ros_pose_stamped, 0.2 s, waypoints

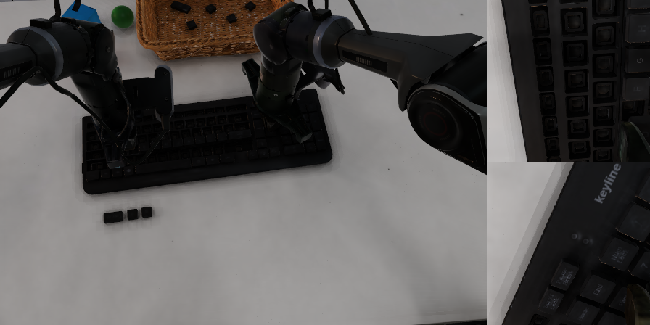R 394 -66 34, 1 0 -100, -89 -45 -1, 3. L 374 178 59, -1 0 -100, -100 -4 1, 13. Camera 7 26 684, 44 -5 -90, -11 -99 0
right_pose: {position: {x: 0.3942, y: -0.0665, z: 0.0340}, orientation: {x: -0.852, y: 0.523, z: -0.005, w: 0.005}}
right_gripper: {position: 0.0032}
left_pose: {position: {x: 0.3737, y: 0.1776, z: 0.0588}, orientation: {x: 0.722, y: -0.692, z: -0.005, w: 0.002}}
left_gripper: {position: 0.0134}

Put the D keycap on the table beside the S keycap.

right_pose: {position: {x: 0.3942, y: -0.0683, z: 0.0050}, orientation: {x: -0.853, y: 0.523, z: -0.003, w: 0.007}}
right_gripper: {position: 0.0035}
left_pose: {position: {x: 0.3408, y: 0.1627, z: 0.0584}, orientation: {x: 0.723, y: -0.691, z: -0.006, w: 0.003}}
left_gripper: {position: 0.0000}
